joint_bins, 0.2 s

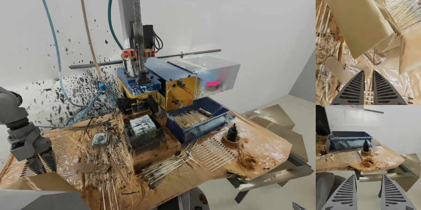R joints -173 13 44 -144 25 5 37, -66 -410 136, 87 2 -49, 8 -99 10, 73. L joints -41 76 160 -68 18 -68 -42, 62 512 49, -17 -15 -97, -58 81 -2, 23. Base. Camera -236 27 588, 85 3 -53, 3 -100 -1

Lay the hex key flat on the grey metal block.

128 128 128 128 128 128 128 157 172 101 116 167 118 102 154 52 128 128 128
